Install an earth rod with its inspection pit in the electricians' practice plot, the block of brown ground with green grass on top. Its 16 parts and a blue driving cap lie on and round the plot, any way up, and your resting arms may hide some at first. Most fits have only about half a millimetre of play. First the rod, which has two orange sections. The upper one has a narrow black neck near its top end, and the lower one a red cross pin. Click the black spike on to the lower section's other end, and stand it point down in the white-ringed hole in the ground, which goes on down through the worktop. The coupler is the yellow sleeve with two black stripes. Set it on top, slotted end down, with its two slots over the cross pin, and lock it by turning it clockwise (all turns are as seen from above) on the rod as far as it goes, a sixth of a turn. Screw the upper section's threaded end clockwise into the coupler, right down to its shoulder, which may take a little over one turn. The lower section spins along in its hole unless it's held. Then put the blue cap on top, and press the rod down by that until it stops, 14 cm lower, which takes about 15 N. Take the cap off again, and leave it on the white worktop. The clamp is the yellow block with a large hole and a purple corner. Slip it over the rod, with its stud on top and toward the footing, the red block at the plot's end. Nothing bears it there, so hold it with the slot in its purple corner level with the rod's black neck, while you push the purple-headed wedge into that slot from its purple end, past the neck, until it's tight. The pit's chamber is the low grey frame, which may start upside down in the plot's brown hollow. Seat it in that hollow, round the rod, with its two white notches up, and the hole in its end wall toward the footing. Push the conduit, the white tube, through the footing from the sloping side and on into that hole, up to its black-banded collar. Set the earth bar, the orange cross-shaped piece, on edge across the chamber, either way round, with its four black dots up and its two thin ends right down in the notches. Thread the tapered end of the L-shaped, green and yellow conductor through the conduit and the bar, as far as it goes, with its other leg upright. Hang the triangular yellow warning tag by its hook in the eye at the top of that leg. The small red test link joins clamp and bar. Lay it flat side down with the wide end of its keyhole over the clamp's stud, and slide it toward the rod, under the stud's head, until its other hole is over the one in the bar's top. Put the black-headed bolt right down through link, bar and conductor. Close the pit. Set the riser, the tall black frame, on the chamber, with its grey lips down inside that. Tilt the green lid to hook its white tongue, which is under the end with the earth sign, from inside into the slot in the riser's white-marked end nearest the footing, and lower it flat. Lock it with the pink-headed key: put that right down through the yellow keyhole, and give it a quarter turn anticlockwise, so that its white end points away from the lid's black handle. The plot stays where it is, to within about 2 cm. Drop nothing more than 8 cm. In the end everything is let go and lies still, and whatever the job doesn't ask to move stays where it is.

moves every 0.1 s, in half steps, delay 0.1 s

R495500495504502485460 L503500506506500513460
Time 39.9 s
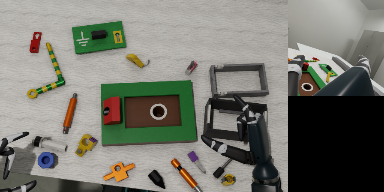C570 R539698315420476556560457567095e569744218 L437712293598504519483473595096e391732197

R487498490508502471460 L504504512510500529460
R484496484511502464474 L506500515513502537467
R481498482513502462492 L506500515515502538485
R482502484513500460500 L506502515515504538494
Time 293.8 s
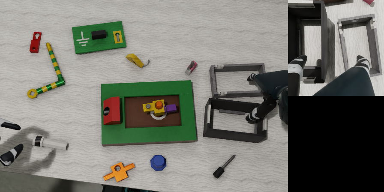C570 R563729338471595507507494600090e589648265 L433697300593531520470532590039e362642230

R515404538516478502500
R515436538511480494500
R511476539505482491500
R505504538499482490500e478542529
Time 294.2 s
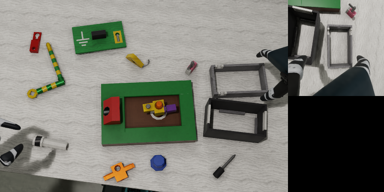C570 R566712345469594514493483598090e590644263 L433697300593531520470532590039e362642230

R500546532491490491500e469566540
R498576527485498494500
R498576512483500494500
R493572507484504498500
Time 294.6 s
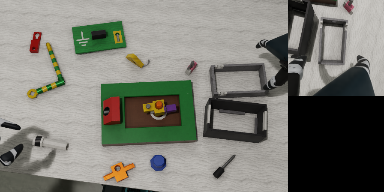C570 R567717352474596509486487598090e584653269 L433697300593531520470532590039e362642230

R492562503486508500500
R494556503488508500500
R494546499488506502500e480552513
R494538497492502501500e489542508
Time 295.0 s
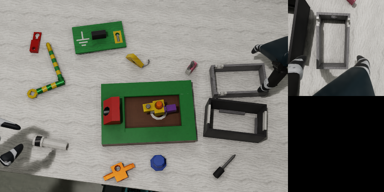C570 R567727354474597503491495599090e578663274 L433697300593531520470532590039e362642230

R493534495
R497530492
R499524496
R500520498
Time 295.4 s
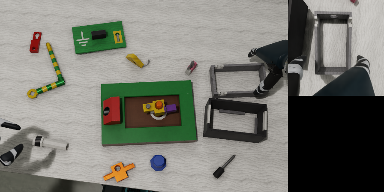C570 R566732354473596501492497600090e577669275 L433697300593531520470532590039e362642230

R497520496
R497520496
R498514498
R498508498
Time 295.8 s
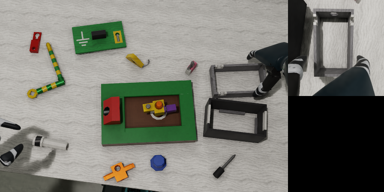C570 R567735354474596500492498600090e576671275 L433697300593531520470532590039e362642230

R498504498e508504497
hold
hold
R505504493
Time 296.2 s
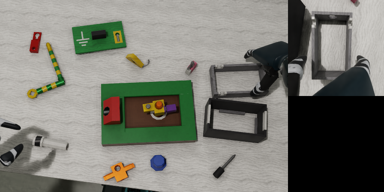C570 R565735354473596501491496600090e575672275 L433697300593531520470532590040e362642230

R504502497
hold
hold
hold
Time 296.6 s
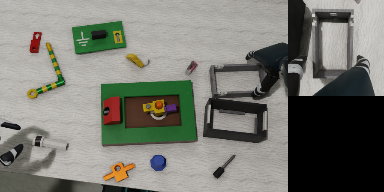C570 R566736354474596501492497600090e575673275 L433697300593531520470532590040e362642230

hold
R499510496
R497516496
R498516498
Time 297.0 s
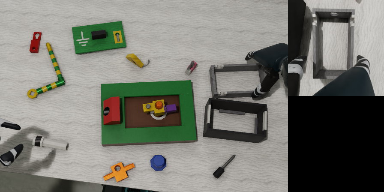C570 R566736353474596500491498600090e575673275 L433697300593531520470532590040e362642230

R500514502
R499514504e504510497
R499514504
R494516501e502510498
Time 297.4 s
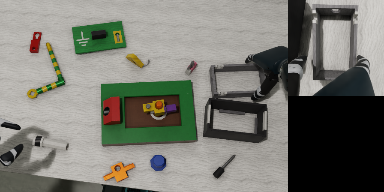C570 R566739353474597500491498600090e576675275 L433697300593531520470532590040e362642230

R496516501
R496512503
R496508503e504502497
R494504503e506498497
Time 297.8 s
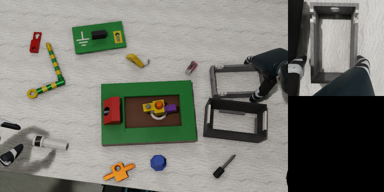C570 R566741353474597499492498600090e575677275 L433697300593531520470532590040e362642230

R496500503e508496497
Re508496497
hold
hold
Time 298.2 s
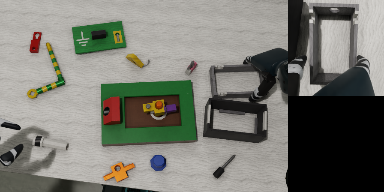C570 R566741353474597500492498600090e575677275 L433697300593531520470532590040e362642230

R500500502502502500460
R500500502502502500460
R500500500500500500460
R500500500500500500460
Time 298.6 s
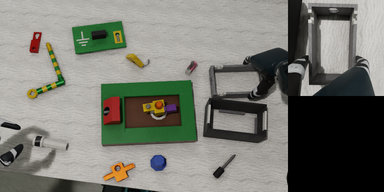C570 R565741353474596500492497600082e575677275 L433697300593531520470532590040e362642230

R500500500500500500460
hold
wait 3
R500486500
R500472500
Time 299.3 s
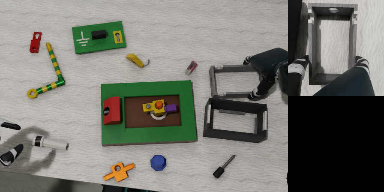C570 R565741353474596500492497600082e575676275 L433697300593531520470532590040e362642230

R496456499
R498440500502498500490
R494422501506496501490
R488412498507494505490
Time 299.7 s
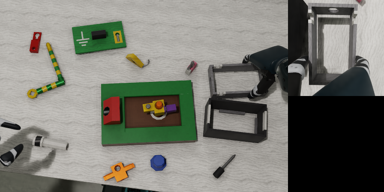C570 R564736352474597499490498600082e578671274 L433697300593531520470532590040e362642230

R479400495509492507490
R475392493511492507490
R466388488511492509490e539444473
R460388485511494509490e534450471
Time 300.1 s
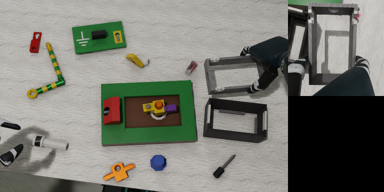C570 R558719350470595502485493599082e584660270 L433697300593531520470532590040e362642230

R453396480509496509490
R450404476507496507490
R438410476505498505490
R430414475504498503490
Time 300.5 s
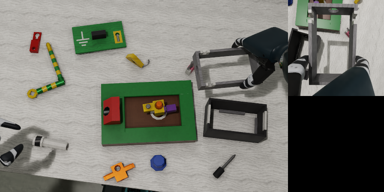C570 R549702347465594506484488598082e588651266 L433697300593531520470532590040e362642230

R426434472502498502490
R426452472500498500490
R438470474
R436490474495500495490
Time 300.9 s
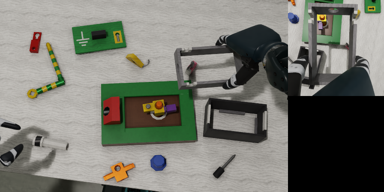C570 R537692342464593507485487598082e586644265 L433697300593531520470532590040e362642230

R426506472491502493490
R428512473491500493490
R432526473491498491490
R438540474490500489490
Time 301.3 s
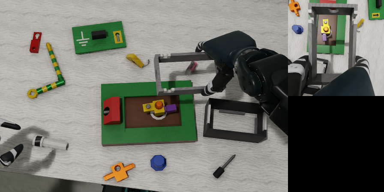C570 R525693338467594503488492599082e580640268 L433697300593531520470532590040e362642230

R442544476488500489490
R443548481490498489490
R448548489494500487490
R452546488494500489490
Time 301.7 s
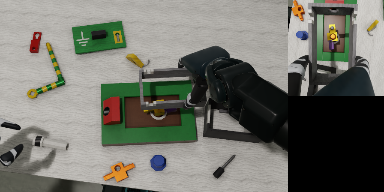C570 R517704333473596495490502599082e570638271 L433697300593531520470532590040e362642230

R460552489494498489490
R465560495495500491490
R473558496495502493490
R481556496
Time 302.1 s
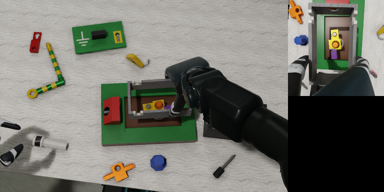C570 R510714331479597490491508599082e559637275 L433697300593531520470532590040e362642230

R490552499
R496548501
R500542498e475510507
R498524500e472494502
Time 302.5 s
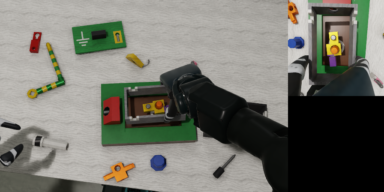C570 R509724331480597490491509599082e554640277 L433697300593531520470532590040e362642230

R496516501
R489506506
R492510503
R496514503e472494500
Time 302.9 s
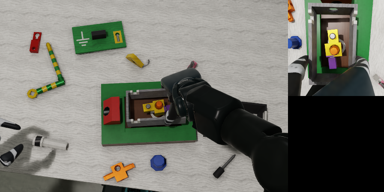C570 R509727331481598490491509599082e551641277 L433697300593531520470531590040e362642230

R498516502e468492500
R496514503
R489506506
R492502503
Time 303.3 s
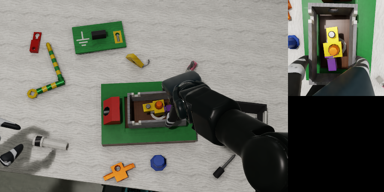C570 R510731331481598489492510599082e548641278 L433697300593531520470531590040e362642230

R496500503
R496498503
R496498503
R496498503
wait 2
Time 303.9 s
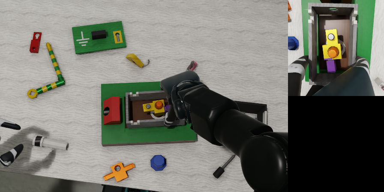C570 R509731331481598490491509599082e547641278 L433697300593531520470531590040e362642230

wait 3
R500502502
R502502502
R502506500
R502510500
R500512500e484500500
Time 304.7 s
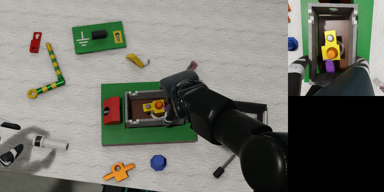C570 R508731331480597490491508599082e547641278 L433697300593531520470531590040e362642230

R498512500e482500500
R491506505
R483500512502498500490
R485500508
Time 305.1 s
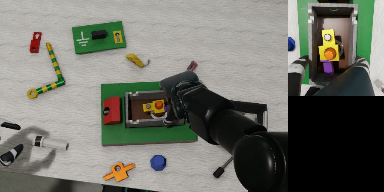C570 R508733332480598490491508599082e545642278 L433697300593531520470531590040e362642230

R489498508502498502490
R495500505507500505490
R497502504511500507490
R498504502513500508490
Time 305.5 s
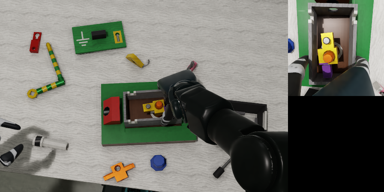C570 R507734332480598491490507599082e545642278 L433697300593531520470531590040e362642230

R498506500511500509490
R500508500509500509490
R502510498507500507490e504502499
R502510498507500505490e500500500
